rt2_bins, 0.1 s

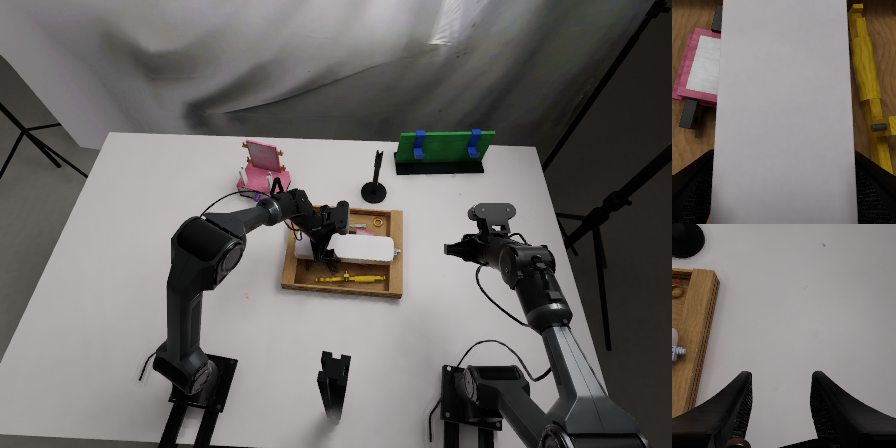R 270 -281 215, 59 4 -81, 5 -100 -1, 34. L 328 12 54, -5 -50 -86, -100 3 4, 71. Camera -119 -6 930, 51 2 -86, 5 -100 0

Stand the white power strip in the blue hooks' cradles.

0 128 128 128 128 128 128 168 128 128 138 128 128 128 179
